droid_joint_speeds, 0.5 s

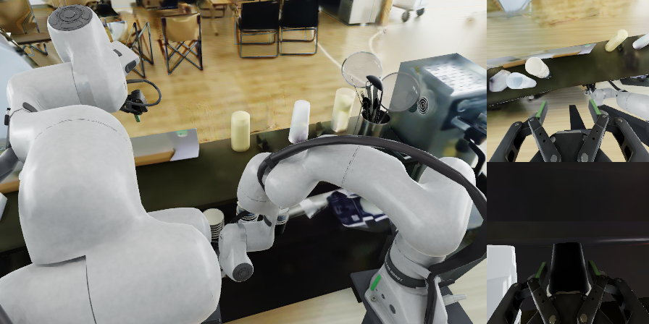R joints 47 86 4 -79 -138 127 -12, 507 134 45, 86 18 -47, -21 98 0, 90. L joints 5 -63 7 -160 2 126 11, 349 360 718, 48 -1 -88, -1 -100 0, 91. Camera -462 205 1209, 76 -15 -63, -18 -98 1

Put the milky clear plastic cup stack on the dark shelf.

[0.16, -0.19, 0.07, -0.52, 0.07, -0.32, 0.19, 0.00, 0.00, 0.00, 0.00, 0.00, 0.00, 0.00, 0.00, 0.00]
